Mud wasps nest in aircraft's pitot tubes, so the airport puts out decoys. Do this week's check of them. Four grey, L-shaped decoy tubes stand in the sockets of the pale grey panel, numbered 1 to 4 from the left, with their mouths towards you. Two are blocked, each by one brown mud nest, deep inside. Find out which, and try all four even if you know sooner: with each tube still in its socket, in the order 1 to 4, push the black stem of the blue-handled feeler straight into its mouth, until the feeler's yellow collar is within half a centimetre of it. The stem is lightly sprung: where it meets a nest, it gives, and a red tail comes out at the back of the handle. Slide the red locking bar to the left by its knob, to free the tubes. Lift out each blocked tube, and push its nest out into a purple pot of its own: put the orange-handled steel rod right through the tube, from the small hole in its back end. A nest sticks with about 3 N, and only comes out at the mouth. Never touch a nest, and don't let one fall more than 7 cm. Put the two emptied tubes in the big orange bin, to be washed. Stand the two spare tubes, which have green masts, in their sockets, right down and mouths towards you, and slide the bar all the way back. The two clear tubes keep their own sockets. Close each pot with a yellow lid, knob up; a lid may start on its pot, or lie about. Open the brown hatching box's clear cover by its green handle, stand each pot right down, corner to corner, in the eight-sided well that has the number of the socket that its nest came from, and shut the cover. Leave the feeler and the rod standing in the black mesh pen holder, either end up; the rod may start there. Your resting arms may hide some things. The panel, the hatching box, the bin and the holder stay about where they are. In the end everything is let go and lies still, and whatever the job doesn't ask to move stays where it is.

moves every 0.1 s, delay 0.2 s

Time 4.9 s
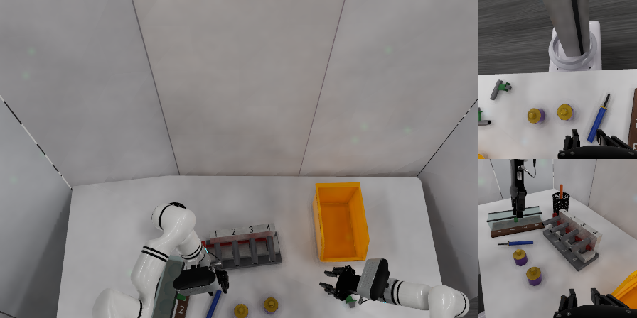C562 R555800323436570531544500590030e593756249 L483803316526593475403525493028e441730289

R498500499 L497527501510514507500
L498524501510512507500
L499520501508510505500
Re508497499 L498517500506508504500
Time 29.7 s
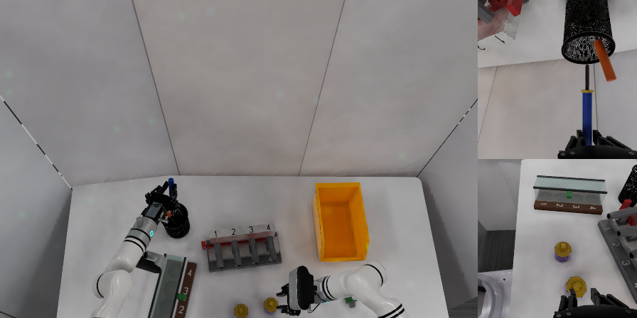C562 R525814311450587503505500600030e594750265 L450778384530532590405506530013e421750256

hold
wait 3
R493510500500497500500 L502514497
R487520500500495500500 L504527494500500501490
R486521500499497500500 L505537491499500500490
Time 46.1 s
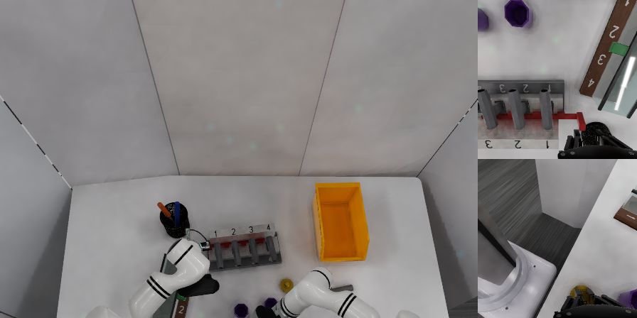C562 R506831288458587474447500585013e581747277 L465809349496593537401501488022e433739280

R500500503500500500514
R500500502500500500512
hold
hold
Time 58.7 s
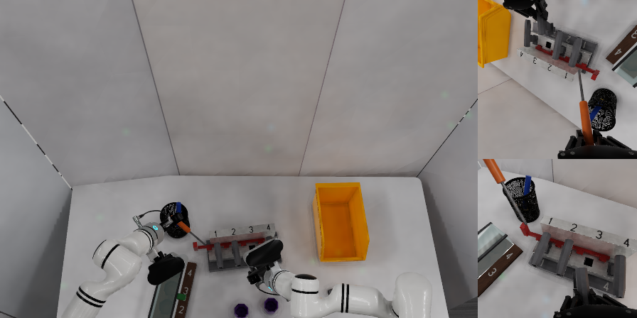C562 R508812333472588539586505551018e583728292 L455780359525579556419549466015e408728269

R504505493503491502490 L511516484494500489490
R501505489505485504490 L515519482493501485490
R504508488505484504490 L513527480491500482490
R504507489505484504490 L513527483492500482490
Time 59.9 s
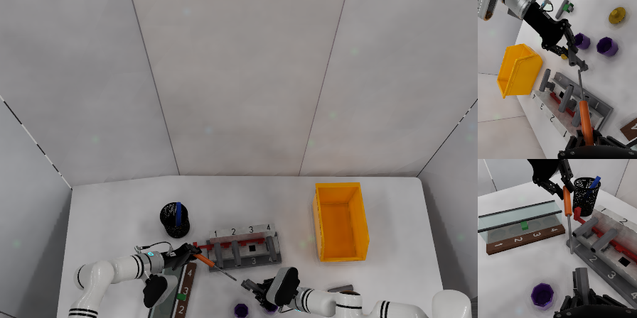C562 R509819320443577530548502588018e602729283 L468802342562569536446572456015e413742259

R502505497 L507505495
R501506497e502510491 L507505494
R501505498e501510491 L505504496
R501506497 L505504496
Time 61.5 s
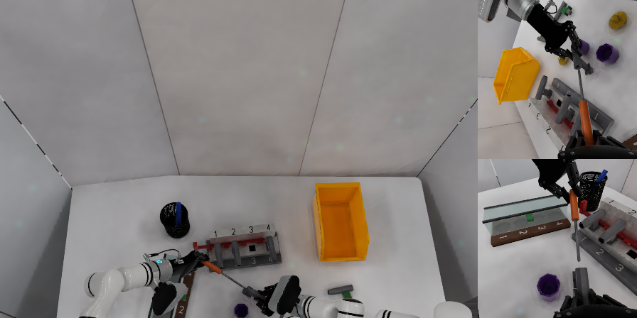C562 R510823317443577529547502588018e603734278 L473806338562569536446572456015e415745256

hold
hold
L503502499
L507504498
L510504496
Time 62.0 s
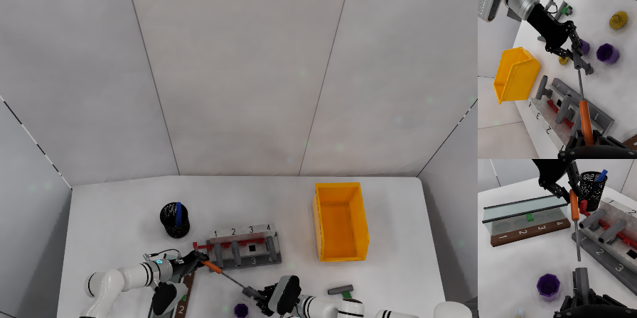C562 R510823317443577529547502588018e603734278 L473806338562569536446572456015e415746255

L511503496
L512504495
L514505493
L515506492
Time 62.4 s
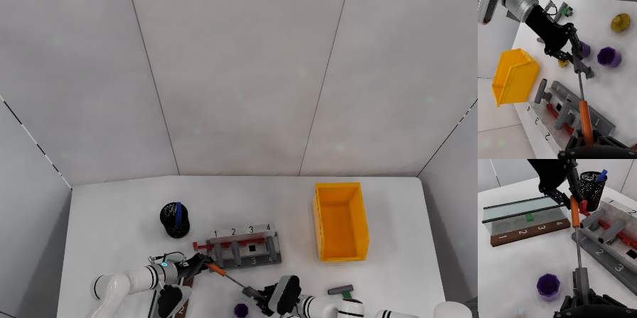C562 R510823317443577529547502588018e603734278 L477808337562569536446572456015e417747254

L515506493
L515505493
L515505493
L515505492
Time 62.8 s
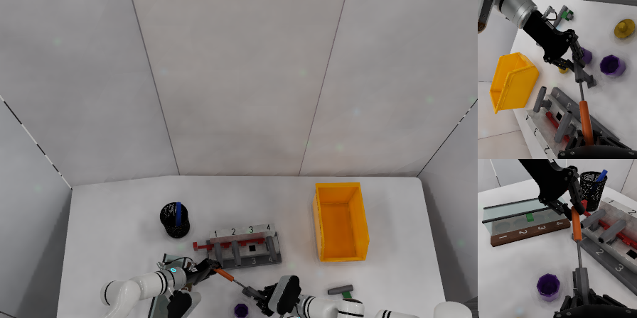C562 R510823317443577529547502588018e603734278 L482810334562569536446572456015e419750252

L513505493
L509503495
L507502496
L508502496
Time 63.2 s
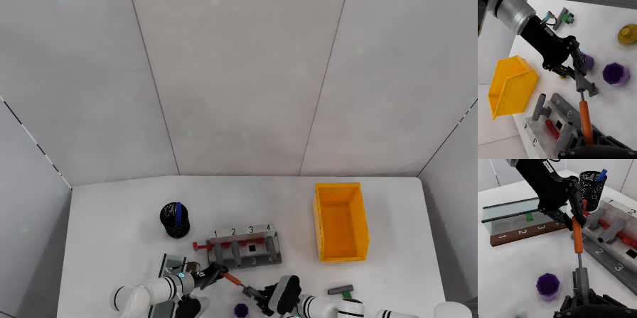C562 R510823317443577529547502588018e603734278 L487812331562569537446572456014e421752250

L508503495
L507502496
L506502498
L506502497
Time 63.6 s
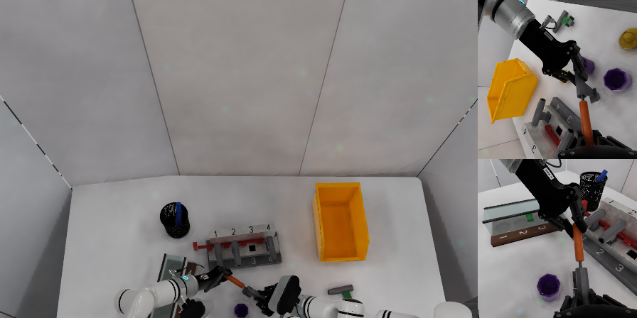C562 R510823317443577529547502588018e603734278 L489813330562569536446572456014e422753249

L505501498
L502500499
hold
hold
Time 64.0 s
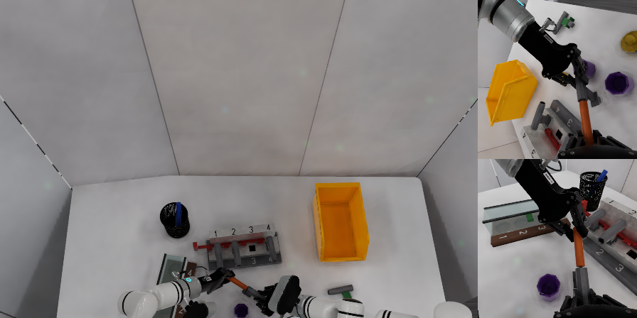C562 R510823317443577529547502588018e603734278 L491814329562569536446572456014e423753249

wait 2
L492496505
L482492510
L473489514
L471488515
L470487516
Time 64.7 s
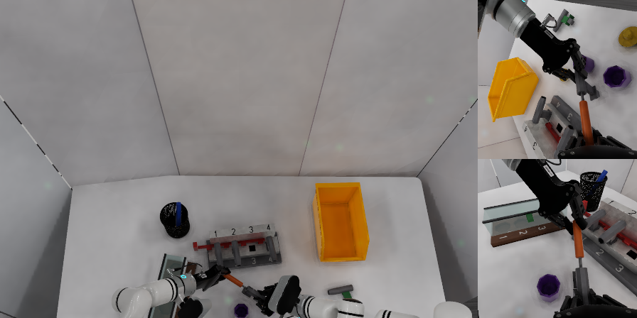C562 R510823317443577529547502588018e603734278 L487812331563569536446572456014e421751250

L470487516
L480491511
L480493505501499499490
L476493502
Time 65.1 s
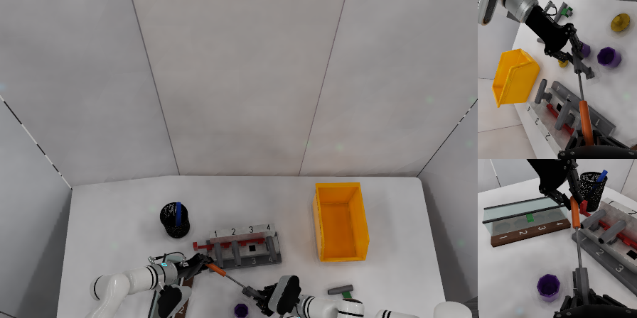C562 R510823317443577529547502588018e603734278 L475807337562569536446572456014e416747254

R510489505501503499490 L470497496502497498490
R519478510501505498490 L473498490503497498490
R524475513502507498490 L473501486503496498490
R516486508501505499490e512498489 L484499493502497499490
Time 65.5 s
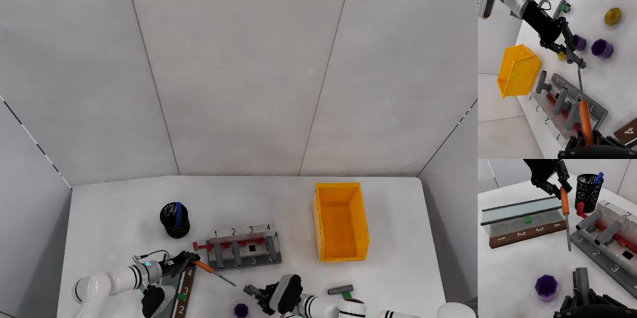C562 R512820318444577531549501587018e605733277 L466805337563567540448574457014e413745252

R516487507501504499490e511498490 L483500492502498499490
R520480508501506499490 L479497491504498498490
R523475512502507498490 L472500487503496498490
R516486507501504498490 L484500491501497498490
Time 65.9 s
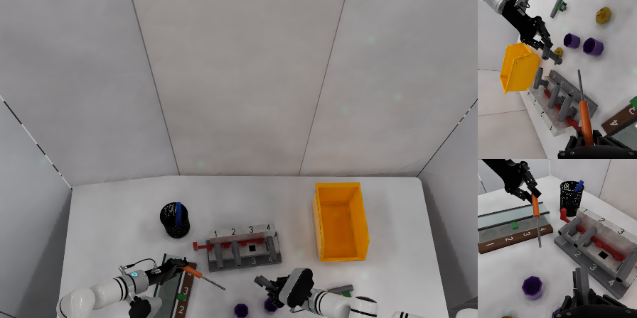C562 R519812322448577537556498583018e611730274 L458805334563563545451577460014e411746245

R515485508501504499490 L483500491501497498490
R520479510501506499490 L478499490503497498490
R524475513502507499490 L472501487503496498490
R516487507501504499490 L484500492502498498490
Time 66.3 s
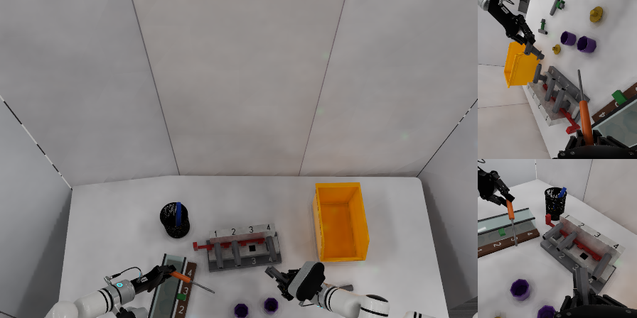C562 R526804326452577542562495579018e615726272 L449804330563560550454580461014e411746239

R516489509501504498490 L495500497
R522485513501506498490e507493494
R524481517502507498490e508492492
R526489517501508499490
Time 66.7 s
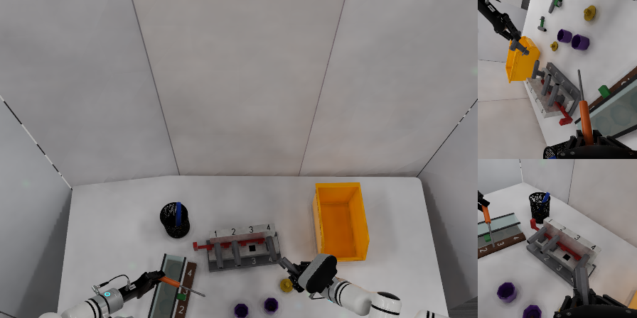C562 R534796331457577547567492574018e618721271 L444805327562558553457581462014e410746235

R526491520502507499490
R527493521502507498490
R525496522501507499490
R526499524501508499490
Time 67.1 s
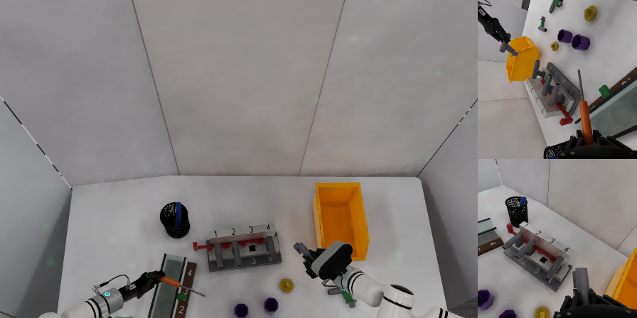C562 R544791338464576554574489566018e621718269 L444805327562558553457582462014e410746235

R527499526502508498490e500504497
R515499515502504499490e500505497
R515502513501504500490
R521501520501506499490
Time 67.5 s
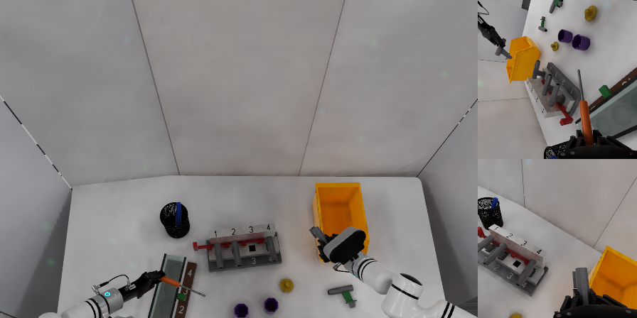C562 R555790348471576559580485558018e622716268 L444805327562558553457582462014e410746235

R528500525502508498490
R514498515501504499490
R512504516501505499490
R516508524502507499490e491518503
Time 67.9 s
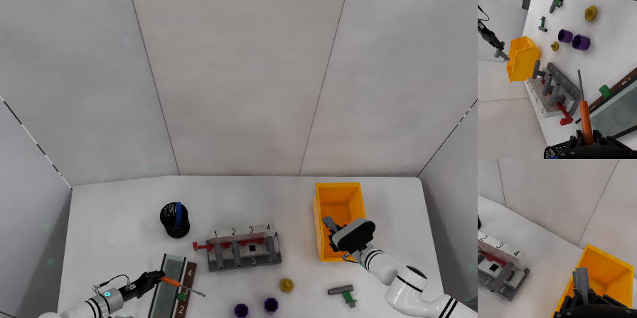C562 R563791355478575562584483551018e621717269 L444805327562558553457582462014e410746235

R518510524502508499490e490520502
R510518520502508499490
R506525522502509498490
R501527522502509499490
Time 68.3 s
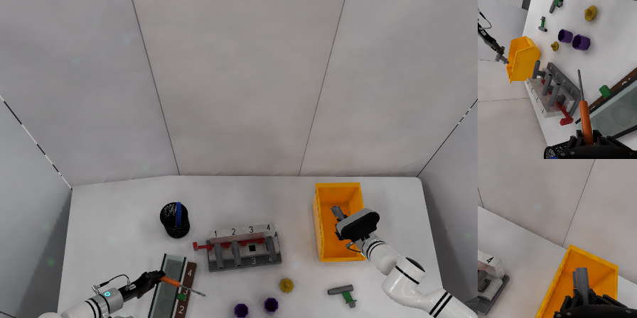C562 R570794365486573566588479542018e618722270 L444805327562558553457582462014e410746235

R499525519502505499490
R498524518
R497529514
R496533509
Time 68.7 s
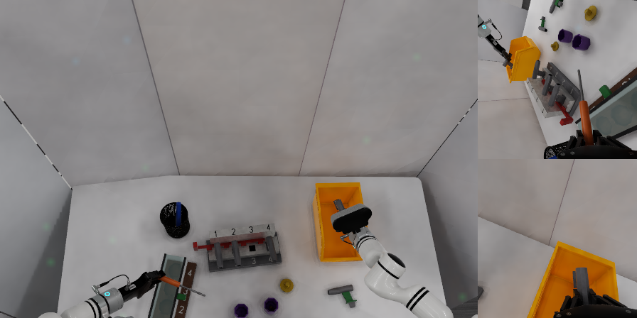C562 R573804373495572570592476532018e609732274 L444805327562558553457582462015e410746235

R495536505
R495535505e476520500
R495521502e484514499
R493515500
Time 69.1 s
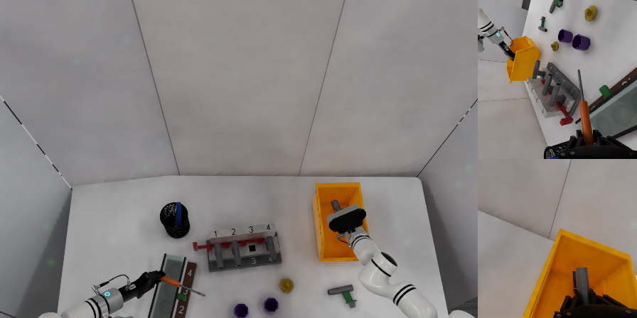C562 R574817378495572570591475532018e602737276 L444805327562558553457582462015e410746235

R497514502
R498510500
R496502500
R498500501500500500514
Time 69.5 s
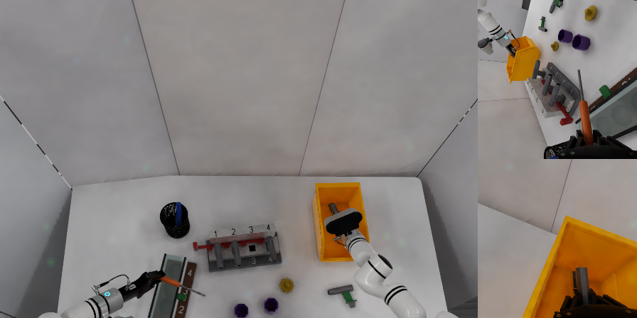C562 R573824378495572570592476532018e597741276 L444805327562558553457582462015e410746235

R499500500500500500513
R499501500500500500510
hold
hold
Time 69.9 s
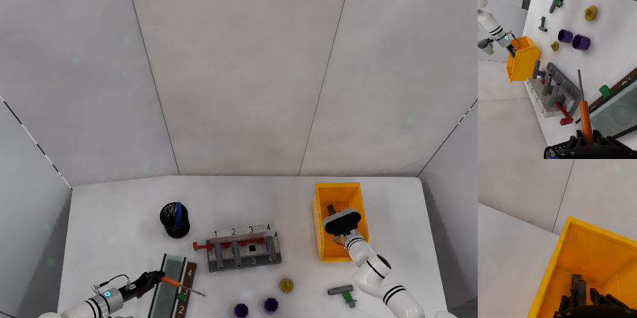C562 R572824378495572570592476532028e597741276 L444805327562558553457582462015e410746235

hold
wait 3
R500491497
R501483494
R504475494
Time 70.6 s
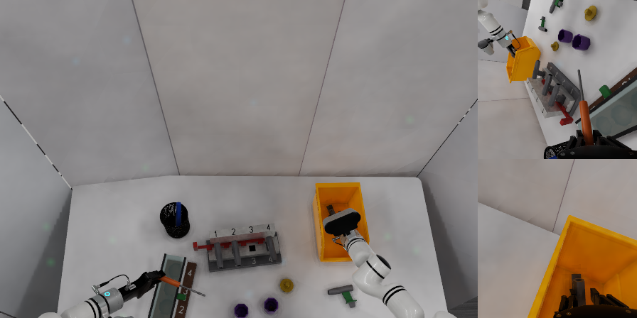C562 R572824378494572570592476532029e597741276 L444805327562558553457582462015e410746235

R506475495
R504480497
R504485498
R503486498
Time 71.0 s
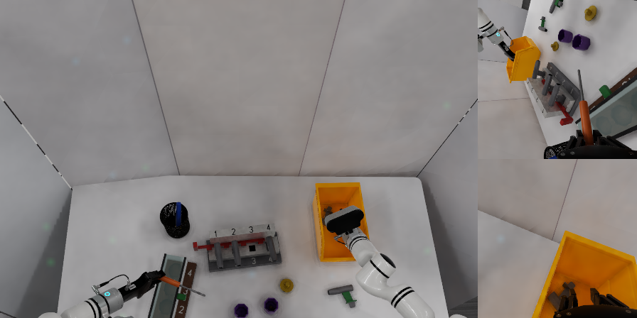C562 R571814377494571570592476532029e603738274 L444805327562558553457582462015e410746235

R502486499e504499497
R502489499e502501497
R501494498
R501495498
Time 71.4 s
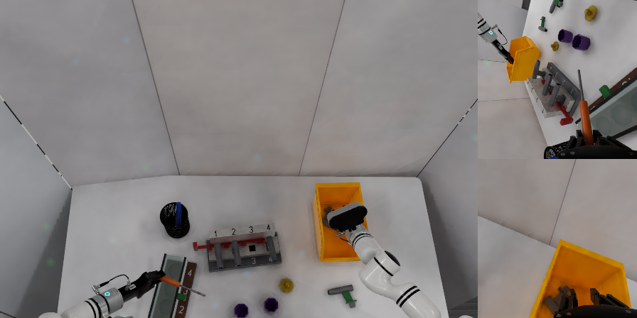C562 R572808376494571570592476532029e605737274 L444805327562558553457582462015e410746235

R501494499
R501493499
R501493499
R501494500
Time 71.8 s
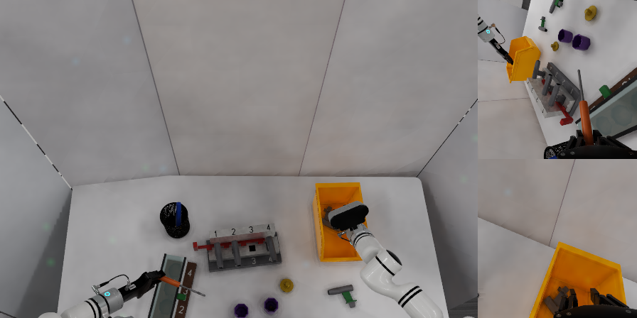C562 R572806376494572570592476532029e606736273 L444805327562558553457582462015e410746235

R500497500
hold
hold
hold
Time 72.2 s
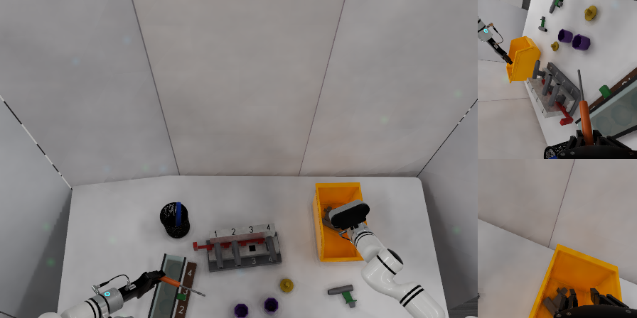C562 R572804376494572570592476532029e607735274 L444805327562558553457582462015e410746235

R490486487497502502500
R479472474494504503500
R473477476494504502500
R473488480495503501500
R473494483496502501500
R471496486497501502500e481510507
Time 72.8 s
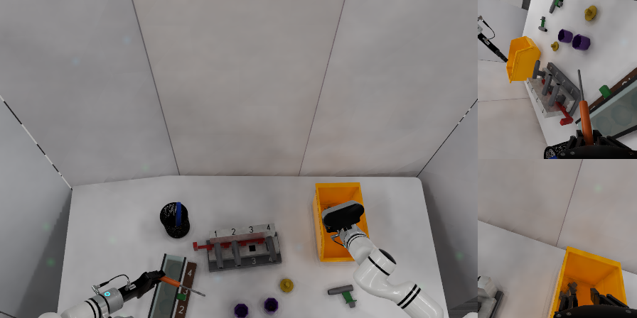C562 R564796367496576565594482528029e606734276 L444805327562558553457582462015e410746235

R469500485496502501500e476512507
R465502484496502502500
R463501485497501502500
R465502484497501501500
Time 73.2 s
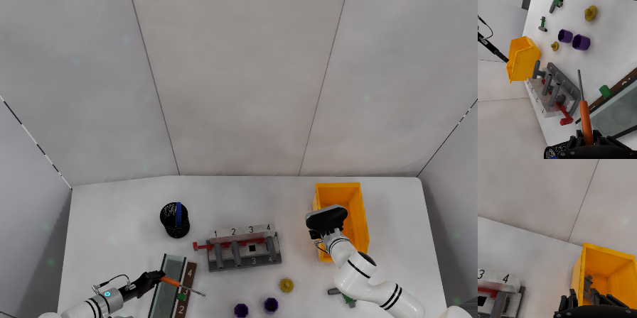C562 R552795361496580560596485525029e598737279 L444805327562558553457582462015e410746235

R465501484496501501500
R465502485496501502500
R465504485496502502500
R467505485496502501500
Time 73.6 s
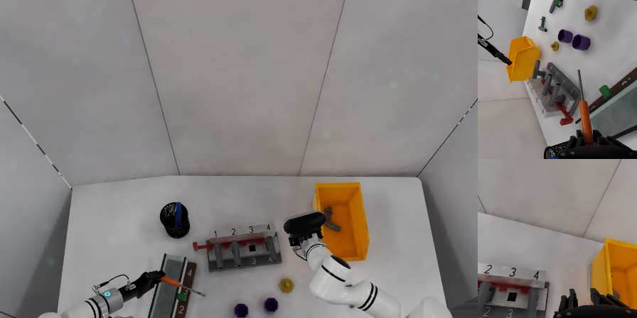C562 R539795355496582557597489523029e588739283 L444805327562558553457582462015e410746235

R466507486496502501500
R466509487496502501500
R466509487496501502500e475492509
R466511488495502502500e476489510
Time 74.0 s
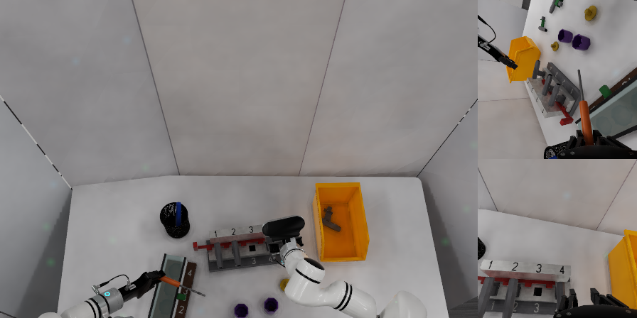C562 R525797350496585552598493519029e576739286 L444805327562558553457582462015e410746235

R467511491496502501500
R465512490496502502500
R464513488496502502500
R465513489496502502500e472488503
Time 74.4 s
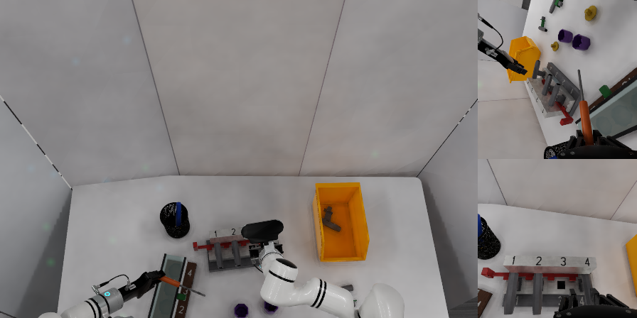C562 R512802346496588547599496515029e565736289 L444805327562558553457582462015e410746235

R469511490496501502500e477486505
R476509495
R479510495
R486507496
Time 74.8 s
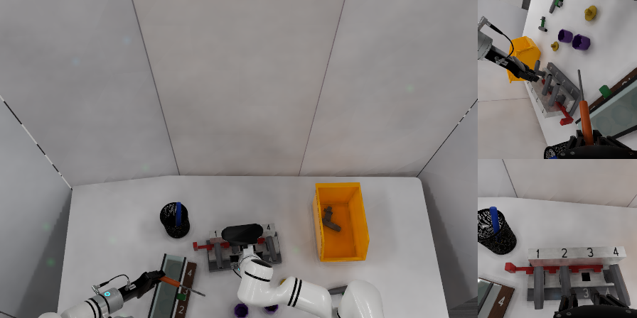C562 R500807343495591542599500512029e555733290 L444805327562558553457582462015e410746235

R494509501e496493503
R498512505e497492504
R499511507
R498509505
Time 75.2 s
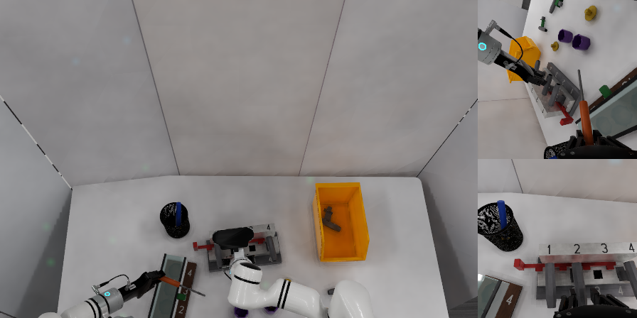C562 R495811342495591541599500512029e550731289 L444805327562558553457582462015e410746235

R498509502
R498507502
R499507502e498493504
R499507502e498491505
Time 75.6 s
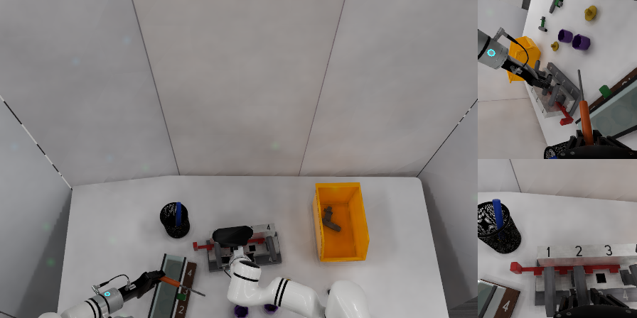C562 R495814344495591542599500512029e548730289 L444805327562558553457582462015e410746235

R500504505
R501503504
R500503501
R499502499
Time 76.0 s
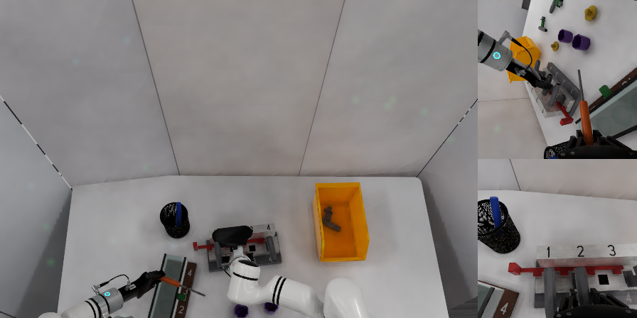C562 R495817345495591542599500512029e547728290 L444805327562558553457582462015e410746235

hold
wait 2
R500502501
R500504502
R500503501500500500470
